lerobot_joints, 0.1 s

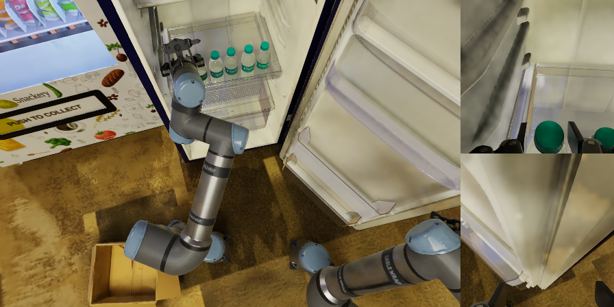R joints -139 -75 -44 -131 111 -45, 142 -443 726, 49 -1 -87, -1 -100 0, 87. L joints 75 -95 67 -107 -61 -24, 600 332 684, 73 31 -61, 37 -93 -4, 44. Camera 31 78 1490, 30 7 -95, 9 -100 -5
{"right_j1.pos": -139.0, "right_j2.pos": -75.0, "right_j3.pos": -43.8, "right_j4.pos": -130.7, "right_j5.pos": 111.3, "right_j6.pos": -44.9, "right_grip.pos": 100, "left_j1.pos": 74.9, "left_j2.pos": -94.7, "left_j3.pos": 66.9, "left_j4.pos": -107.5, "left_j5.pos": -60.6, "left_j6.pos": -23.6, "left_grip.pos": 50}

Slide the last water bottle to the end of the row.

{"right_j1.pos": -139.0, "right_j2.pos": -75.0, "right_j3.pos": -43.8, "right_j4.pos": -130.7, "right_j5.pos": 111.3, "right_j6.pos": -44.9, "right_grip.pos": 100, "left_j1.pos": 74.6, "left_j2.pos": -94.8, "left_j3.pos": 65.9, "left_j4.pos": -106.2, "left_j5.pos": -60.5, "left_j6.pos": -24.0, "left_grip.pos": 49}
